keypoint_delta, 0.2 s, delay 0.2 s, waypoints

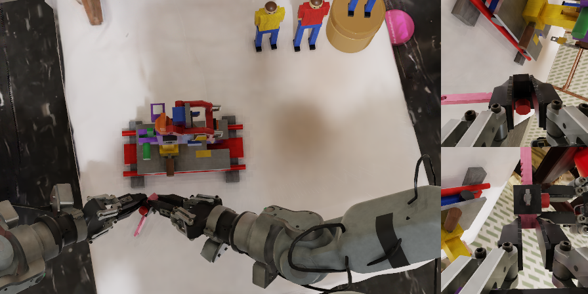R -112 1233 211, -83 43 36, -56 -58 -60, 17. L -143 1251 213, 74 54 41, 34 -81 48, 16. Camera 1359, 0 97 24, 100 0 0

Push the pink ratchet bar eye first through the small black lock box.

R500500499507507506494494493 L499500500496512494506487509
